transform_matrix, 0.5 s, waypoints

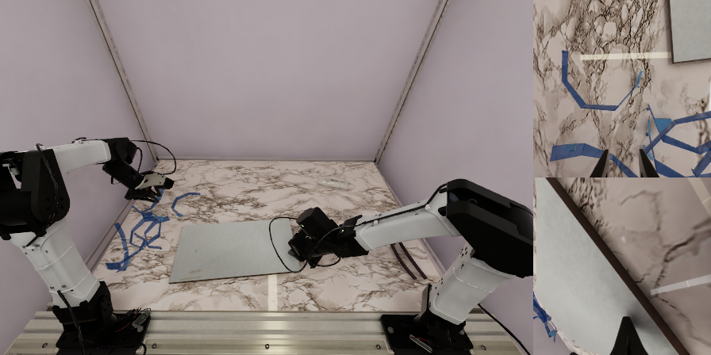R 214 -82 23, 33 49 -81, -54 -61 -58, 0. L 374 393 100, 18 -33 -93, -98 -2 -19, 25. Camera -160 7 647, 77 -1 -64, 0 -100 2
right matrix: 0.778 -0.537 0.326 0.214 -0.625 -0.610 0.487 -0.082 -0.062 -0.583 -0.810 0.023; gripper: 0.000
left matrix: -0.044 -0.982 0.181 0.374 -0.945 -0.018 -0.326 0.393 0.324 -0.186 -0.928 0.100; gripper: 0.025

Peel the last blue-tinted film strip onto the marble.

right matrix: 0.783 -0.494 0.378 0.202 -0.618 -0.546 0.565 -0.100 -0.073 -0.676 -0.733 0.084; gripper: 0.057
left matrix: 0.129 -0.991 0.042 0.423 -0.988 -0.132 -0.077 0.352 0.082 -0.032 -0.996 0.071; gripper: 0.020
